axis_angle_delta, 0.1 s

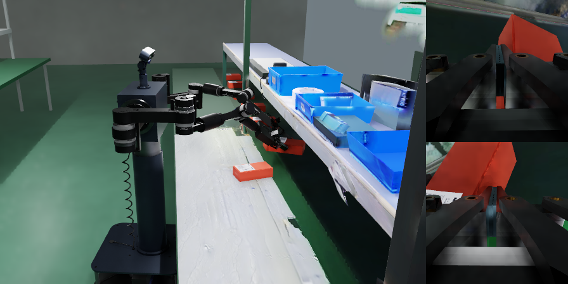R 759 56 109, 73 34 -60, 9 -91 -40, 0. L 794 171 121, 75 -39 -53, -20 -90 38, 0. Base. Camera 505 -1972 873, -5 94 -34, 100 6 0

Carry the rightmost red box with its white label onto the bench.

right position: 0.0 0.0 0.0
left position: 0.0 0.0 0.0
base: -0.7 -0.8 -1.1
